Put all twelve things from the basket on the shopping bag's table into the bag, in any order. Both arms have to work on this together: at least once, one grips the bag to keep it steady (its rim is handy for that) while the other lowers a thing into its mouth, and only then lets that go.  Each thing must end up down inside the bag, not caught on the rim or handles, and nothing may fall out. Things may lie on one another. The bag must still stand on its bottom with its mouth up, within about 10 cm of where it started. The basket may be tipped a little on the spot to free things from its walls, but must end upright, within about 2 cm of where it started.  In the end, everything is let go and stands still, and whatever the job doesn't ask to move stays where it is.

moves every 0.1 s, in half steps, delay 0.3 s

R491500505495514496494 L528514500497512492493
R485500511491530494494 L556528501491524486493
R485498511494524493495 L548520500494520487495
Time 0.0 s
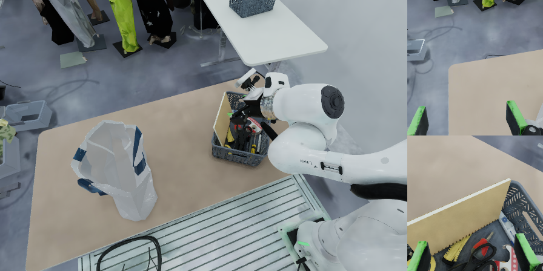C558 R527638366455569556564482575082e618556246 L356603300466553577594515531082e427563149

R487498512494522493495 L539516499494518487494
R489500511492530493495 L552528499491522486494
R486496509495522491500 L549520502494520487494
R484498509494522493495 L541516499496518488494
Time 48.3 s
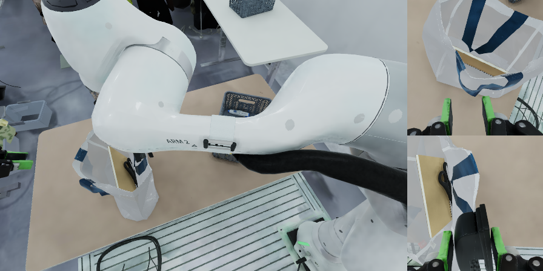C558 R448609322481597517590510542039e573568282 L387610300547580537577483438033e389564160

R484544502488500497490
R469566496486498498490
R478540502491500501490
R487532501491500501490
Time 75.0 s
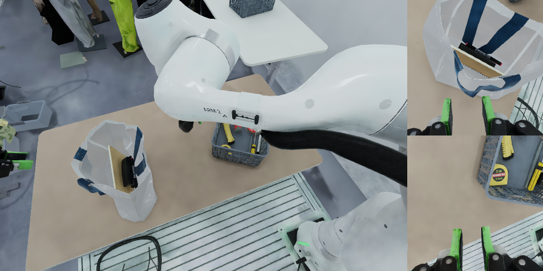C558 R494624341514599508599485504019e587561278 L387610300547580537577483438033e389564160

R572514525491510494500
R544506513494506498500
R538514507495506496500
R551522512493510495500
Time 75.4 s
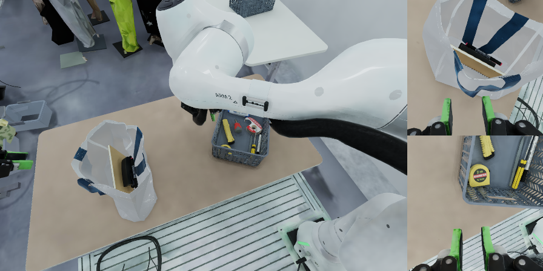C558 R507626346519598502598481498019e590560277 L387610300547580537577483438033e389564160

R568528523491512494500
R540514514494506498500
R534518507494504498500
R546530510493508495500
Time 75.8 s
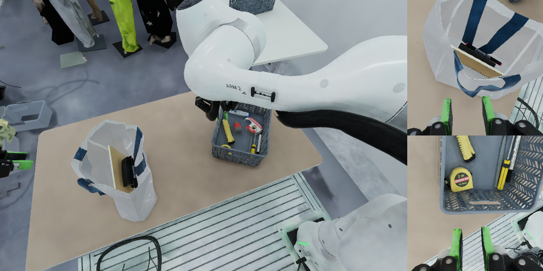C558 R517630349523597496597477492019e592559277 L387610300547580537577483438033e389564160

R563542519491510494500
R533526513494504498500
R527526509496506499500
R537536510495508496500
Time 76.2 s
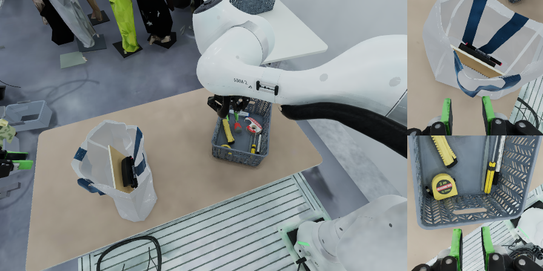C558 R527636352526596490595473489019e594559278 L387610300547580537577483438033e389564160

R553552517491510494500
R529532514496504499500
R526530510496504499500
R537536509495508496500
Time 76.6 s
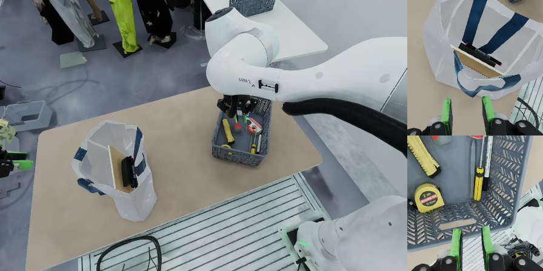C558 R535643354529594485594469485019e595559280 L387610300547580537577483438033e389564160

R550550516493510495500
R528534516496506499500
R520524508498504499500
R521522506497504497500
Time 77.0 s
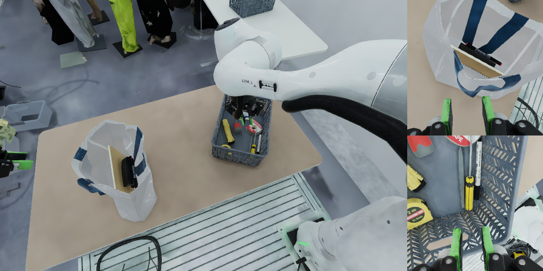C558 R543651357531593480592465481019e595560282 L387610300547580537577483438033e389564160

R525526508
R518522509498502499500
R513514505498502499500
R513510505
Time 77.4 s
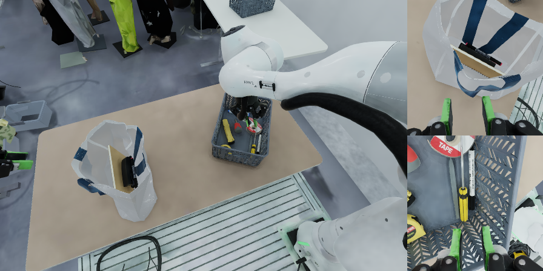C558 R547656358532592476591463480019e595560284 L387610300547580537577483438033e389564160

R510510506498502499500
R510510506
R511512504500502500500
R509512504500502500500
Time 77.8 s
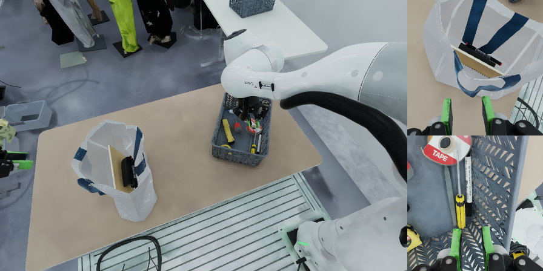C558 R549659359532591475590462479019e595561286 L387610300547580537577483438033e389564160

R506508502
R503502503
hold
hold
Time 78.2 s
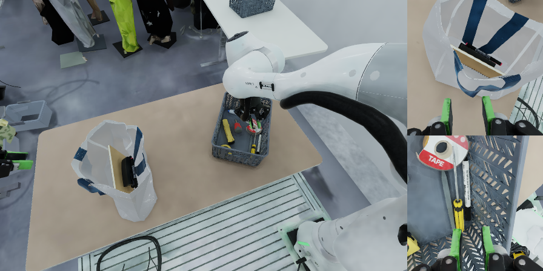C558 R551661359533591474590462478019e595561286 L387610300547580537577483438033e389564160

hold
R505530498
R511558494503500499500
R513578490
R506544496
R506536496
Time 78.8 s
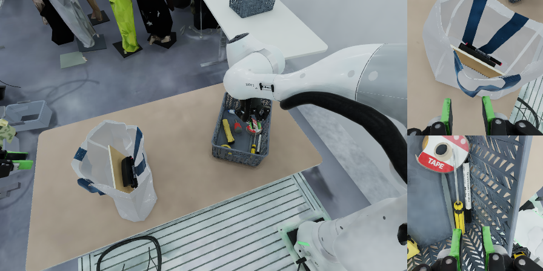C558 R553666359533591474590461478019e595561287 L387610300547580537577483438033e389564160

R508540497
R509554493503500499500
R505534498
R503520497
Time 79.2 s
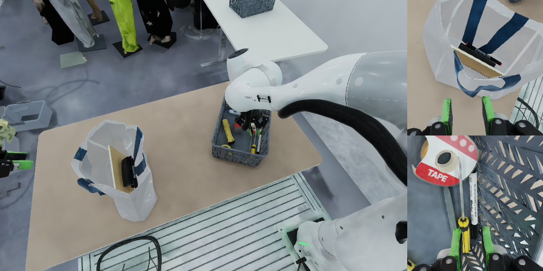C558 R554675358533591475590462478019e594562288 L387610300547580537577483438033e389564160

R503520497
R506526496
R504522500
R503514499
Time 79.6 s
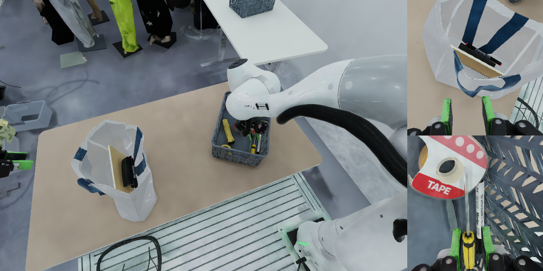C558 R555683357533591476589461478019e593563289 L387610300547580537577483438033e389564160

R503508499
R503510499
R502514501503502499500
R503516499
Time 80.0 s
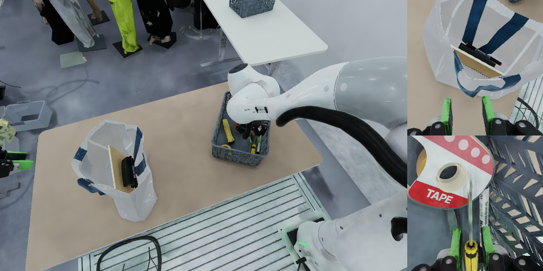C558 R556686356533591476589461478019e593563290 L387610300547580537577483438033e389564160

R503512499
hold
hold
R500502500500500500481
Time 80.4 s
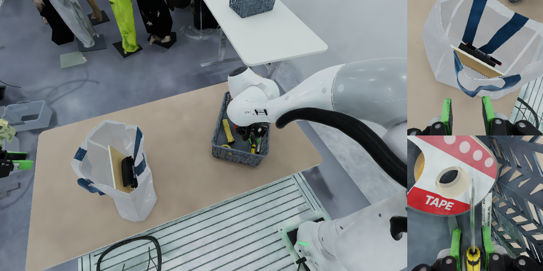C558 R556688356534591476589461477019e593563291 L387610300547580537577483438033e389564160

R500502500500500500481
R500502500500500500483
R500500500500500500492
hold
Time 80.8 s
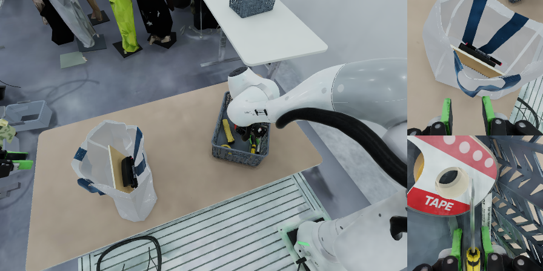C558 R556688356534591476589461477008e593563291 L387610300547580537577483438033e389564160

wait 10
R494470504
R489440506
R484402509
R482392508
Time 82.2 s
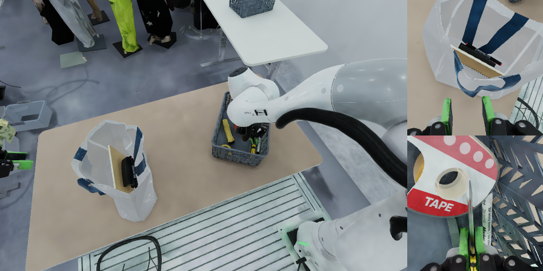C558 R556687357534591477589461477004e593563290 L387610300547580537577483438033e389564160

R474394507
R465398501
R450404491505492504496
R441406485511486509496
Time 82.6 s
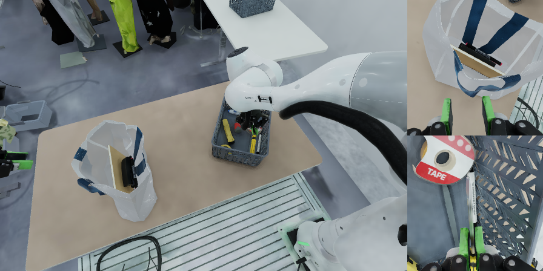C558 R552666359533591477589461476004e595561285 L387610300547580537577483438033e389564160

R435414474515482510496
R434422471513484510496
R431430474514484508496
R431428474514486508496
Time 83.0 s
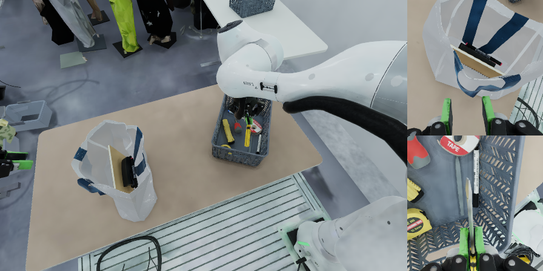C558 R541648357530594485592467481004e596559280 L387610300547580537577483438033e389564160

R431426472514486508496
R429426472511484509496
R423434471513484510496
R419438470513484510496
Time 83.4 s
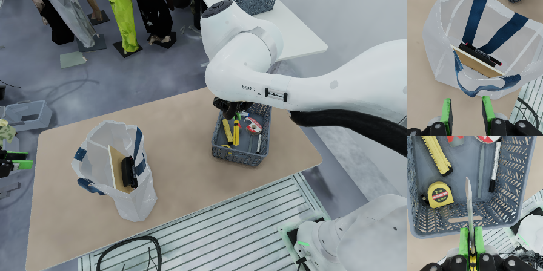C558 R524630350523597500597477491004e597557273 L387610300547580537577483438033e389564160

R427454473512486507496
R437468479510490506496
R441478485509492504496
R463486491506494502496
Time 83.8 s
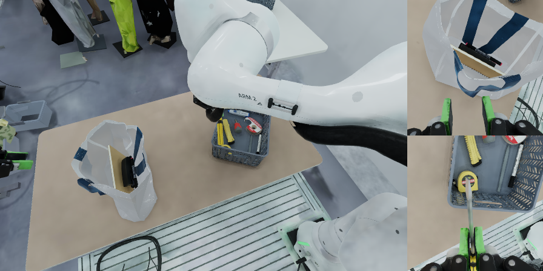C558 R509618344516598511599484500004e595557271 L387610300547580537577483438033e389564160

R460488486506494502496
R450488484507494505496
R431484474509492506496
R458490485504496501496
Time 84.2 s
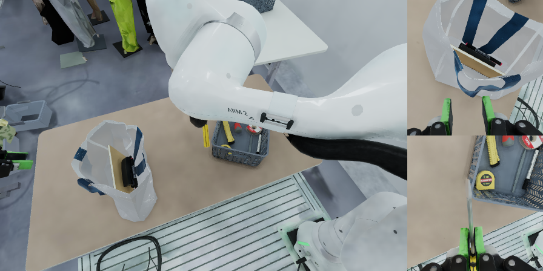C558 R498613340512598517599487505004e592558272 L387610300547580537577483438033e389564160

R461496491504496501496
R448496485505494504496
R429494474509490506496
R458498485506496502496
